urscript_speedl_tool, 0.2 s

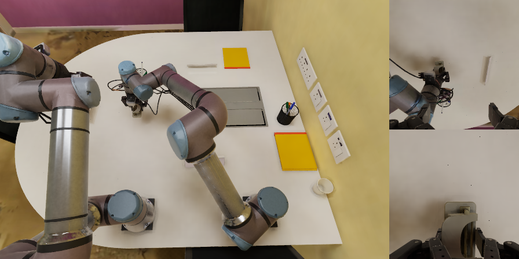R -339 967 711, -9 100 0, -100 -9 -3, 50. L -430 567 531, 0 87 49, -100 0 1, 87. Camera 1043, -1 86 51, 100 1 0

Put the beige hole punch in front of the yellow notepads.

speedl(in_tool([0.043, -0.088, -0.037, 0.00, 0.01, 0.02]), a=5) # right
rq_move(225) # right
speedl(in_tool([0.000, 0.000, 0.000, 0.00, 0.00, 0.00]), a=5) # left
rq_move(1) # left
